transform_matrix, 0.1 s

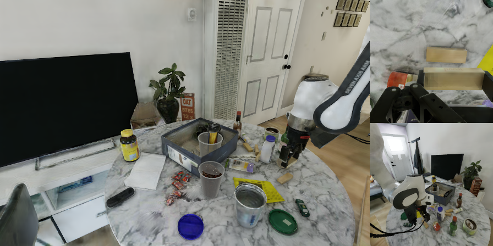R 389 -107 94, 1 0 -100, 21 98 0, 74. Camera 263 606 579, 65 -62 -44, -70 -71 -3
matrix: -0.978 0.210 0.015 0.389 0.210 0.978 -0.002 -0.107 -0.015 0.001 -1.000 0.094; gripper: 0.074

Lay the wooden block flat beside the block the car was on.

matrix: -0.976 0.218 0.003 0.396 0.218 0.976 0.000 -0.104 -0.003 0.001 -1.000 0.088; gripper: 0.034
